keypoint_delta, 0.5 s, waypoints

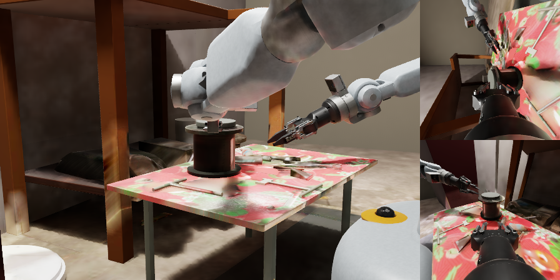R 173 206 1118, -88 42 -21, -23 0 97, 40. L 14 129 1002, 7 30 95, -2 95 -30, 25. Camera 277, 0 18 98, 100 0 0

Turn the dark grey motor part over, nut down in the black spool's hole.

R500500500501500496499500504 L496425441499499499499508497
